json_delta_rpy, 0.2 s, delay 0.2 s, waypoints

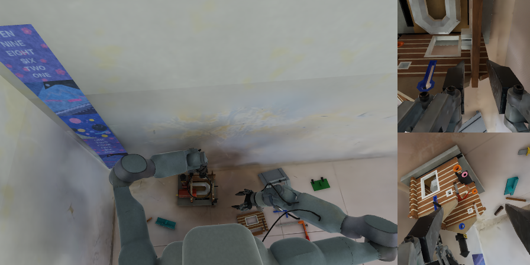R 275 -158 227, 13 62 -77, -89 42 19, 66. L 445 -32 153, -2 -25 -97, 100 -6 0, 22. Camera 64 36 1572, 41 -3 -91, -8 -100 -1

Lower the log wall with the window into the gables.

{"right": {"position": {"x": -38.5, "y": -17.5, "z": -52.6}, "rotation": {"roll": -7.3, "pitch": 3.2, "yaw": -15.9}, "grip": 0.68}, "left": {"position": {"x": -0.4, "y": -0.1, "z": 7.1}, "rotation": {"roll": -0.2, "pitch": -0.4, "yaw": 0.0}}}
